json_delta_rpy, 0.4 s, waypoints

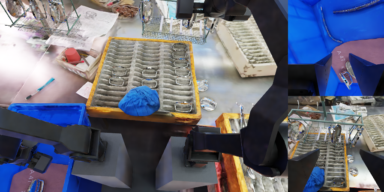R 355 -157 478, 75 -1 -66, 0 -100 1, 86. L -11 466 65, 10 33 -94, -23 -91 -35, 36. Camera -118 -1 737, 54 3 -84, 6 -100 1

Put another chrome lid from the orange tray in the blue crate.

{"right": {"position": {"x": 0.0, "y": 0.0, "z": 0.1}, "rotation": {"roll": 0.1, "pitch": -0.1, "yaw": -0.1}}, "left": {"position": {"x": 149.0, "y": -40.2, "z": 54.2}, "rotation": {"roll": -1.3, "pitch": 0.3, "yaw": -24.9}, "grip": 0.42}}
